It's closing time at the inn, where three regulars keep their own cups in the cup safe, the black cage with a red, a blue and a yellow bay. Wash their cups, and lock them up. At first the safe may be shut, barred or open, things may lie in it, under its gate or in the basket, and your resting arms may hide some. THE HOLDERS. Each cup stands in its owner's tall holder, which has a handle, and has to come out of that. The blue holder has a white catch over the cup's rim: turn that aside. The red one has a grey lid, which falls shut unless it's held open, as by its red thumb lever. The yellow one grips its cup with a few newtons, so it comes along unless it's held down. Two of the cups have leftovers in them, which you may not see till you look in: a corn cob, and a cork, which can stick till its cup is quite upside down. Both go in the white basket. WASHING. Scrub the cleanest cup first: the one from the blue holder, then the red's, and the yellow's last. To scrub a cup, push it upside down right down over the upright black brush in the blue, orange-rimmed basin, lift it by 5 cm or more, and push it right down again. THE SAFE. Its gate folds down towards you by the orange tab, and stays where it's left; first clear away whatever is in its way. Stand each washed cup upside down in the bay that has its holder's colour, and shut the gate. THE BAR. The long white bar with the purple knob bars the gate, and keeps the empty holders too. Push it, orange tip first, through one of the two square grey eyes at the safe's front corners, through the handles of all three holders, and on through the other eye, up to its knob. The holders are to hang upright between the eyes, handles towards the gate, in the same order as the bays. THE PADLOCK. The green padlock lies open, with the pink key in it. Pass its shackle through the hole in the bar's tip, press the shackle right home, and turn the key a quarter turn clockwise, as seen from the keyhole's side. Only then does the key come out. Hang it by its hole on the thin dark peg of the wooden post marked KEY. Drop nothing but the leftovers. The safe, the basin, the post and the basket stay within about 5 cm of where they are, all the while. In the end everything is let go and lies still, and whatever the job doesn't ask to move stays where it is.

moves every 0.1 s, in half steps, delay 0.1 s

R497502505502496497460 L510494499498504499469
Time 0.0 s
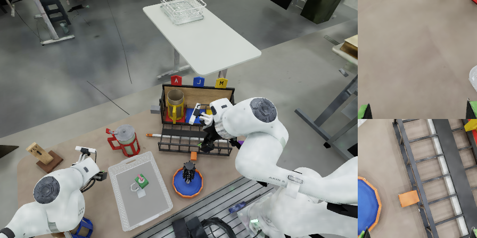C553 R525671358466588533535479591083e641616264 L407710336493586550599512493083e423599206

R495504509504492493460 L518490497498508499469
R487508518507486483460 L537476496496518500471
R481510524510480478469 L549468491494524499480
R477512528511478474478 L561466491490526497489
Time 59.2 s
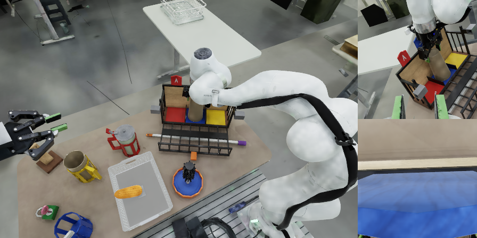C553 R526695428501598521600500491084e595604321 L425601331570526567558534426030e407608173

R494456487501500498500 L500440516491498495500
R487424479503500499500 L499414522487494490500
R471416467507500500460 L500420528486490492500
R463442464510498499460 L503460527486488496500
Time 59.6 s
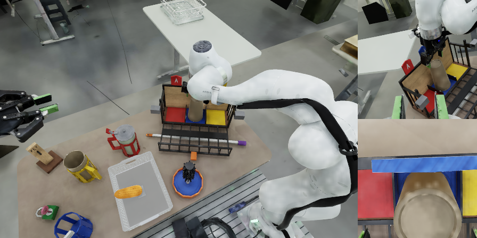C553 R523681425502597524600500491081e594603316 L425586335569527568563525426030e409605179

R461466472510500499460 L501484522487488495500
R460462474513500498460 L500490521486484496500
R454458471514500499460 L500506523484482500500
R451462465514500499460 L504518525484480500500
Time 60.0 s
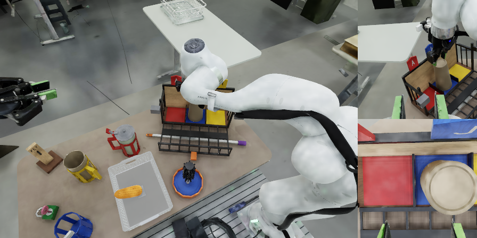C553 R513673419502595533600501492044e593602310 L425585340562532572571516431030e412603184

R470476480510502499460 L501510514490488501500
R471476483510502499466 L499510513490488501500
R461470480513500498475 L498514520487482499500
R446460466514500499484 L503516527484478500500
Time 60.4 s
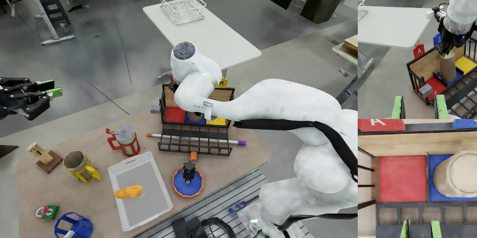C553 R505667414502591541600501493008e591601306 L425588344554538575578510438030e415602186

R469474477510502499493 L503510518488486500500
R473476482510500499500 L498510515488488500500
R461470480513500498500 L498514520487484499500
R444460465514500499500 L504518525484480500500
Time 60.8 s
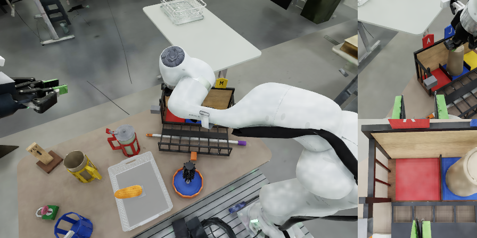C553 R498662410503588547600501493000e591601304 L425590347548544576584504445030e418602188

R467474476508502498500 L503510518490486501500
R473476487510502499500 L498510515490486501500
R460470481512500500500 L496512519487482499500
R444460465514500499500 L501516526483480502500
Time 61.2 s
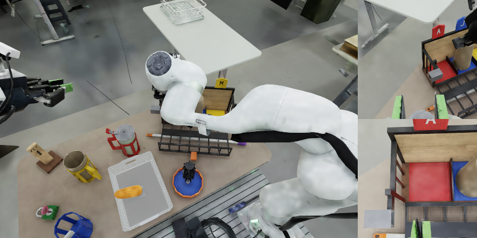C553 R488654404503583556600501493000e589602305 L425594352538552577590499457030e421601192

R469474477508502498500 L502508520490488501500
R468482484510500499500 L499510518488486500500
R455478478514500499500 L497518521482478499500
R448474465514500499500 L503518527483478502500
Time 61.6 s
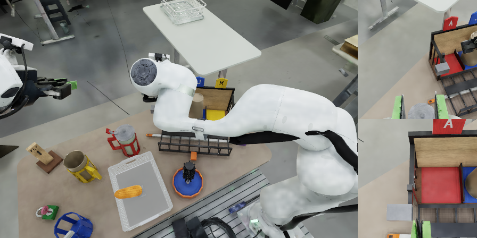C553 R481649400503579562600501494000e588602308 L425596356530558576594495466030e423600196

R454492468513502498500 L503516530482478499500
R451510476514500499500 L498522531478472499500
R445528468516500500500 L500524539474468501500
R449528468516500500500 L505522542475468499500
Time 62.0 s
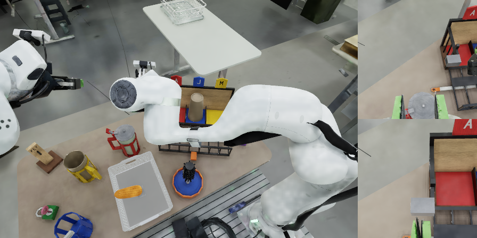C553 R470649393504572570600500494000e584605315 L426601362517569570598491485030e424599205

R453528473514500499500 L501524538475470499500
R449532473514502499500 L498522536475470499500
R449530473514502499500 L501522538475470499500
R449528473516500500500 L503522539475470499500
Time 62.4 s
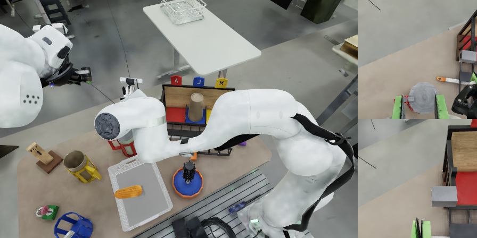C553 R459657385504563578600500494000e575610321 L427608371503582557599489512030e424601223

R452528472516500500500 L510526531478478501500
R452530472514500499500 L518530524481486505500
R448530470514500499500 L530540513485496505500
R449528473516502500500 L539544509487502506500
